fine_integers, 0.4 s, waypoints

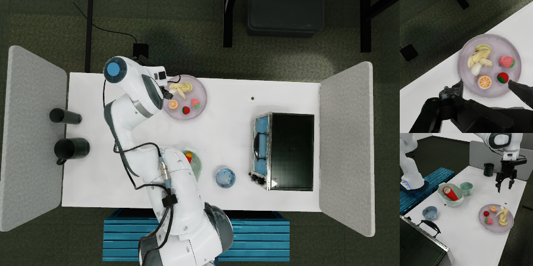R 740 181 213, 16 -18 -97, -56 -82 6, 83. Camera 506 33 1065, 4 -3 -100, 2 -100 3
73976,18066,21322,28693,-8790,3077,8320

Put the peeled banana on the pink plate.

73806,18029,21521,28663,-8766,3098,8305
